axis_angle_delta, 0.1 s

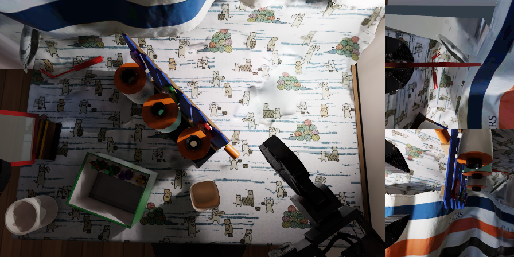R 199 -117 228, 81 58 -11, 4 15 99, 63. L 144 490 130, 94 -15 -30, -8 -97 21, 6. Camera 157 24 691, 15 2 -99, 2 -100 -1

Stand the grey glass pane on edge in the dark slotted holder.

right position: 0.0 0.0 0.0; rotation: 0.73 0.65 0.22 0.1
left position: 0.1 -0.1 -0.2; rotation: -0.05 -0.72 -0.69 0.3; gripper: 0.0
